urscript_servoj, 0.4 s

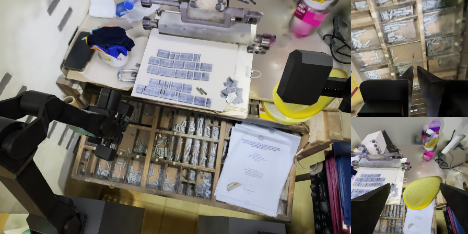R joints 0 61 84 -61 0 1, 283 -233 342, 80 -1 -60, -2 -100 -1, 86. L joints -7 112 36 2 0 -83, 295 191 -109, 26 -3 -96, 94 -24 26, 6. Camera 60 -24 614, 40 5 -92, 12 -99 0
servoj([-0.0081, 1.0628, 1.4735, -1.0574, -0.0005, 0.0116]) # right
rq_move(0) # right
servoj([-0.1296, 1.9629, 0.6202, 0.0373, -0.0044, -1.4542]) # left
rq_move(236) # left

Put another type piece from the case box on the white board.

servoj([-0.1463, 2.2379, 0.6779, 0.2565, -0.0123, -1.5433]) # left
rq_move(227) # left
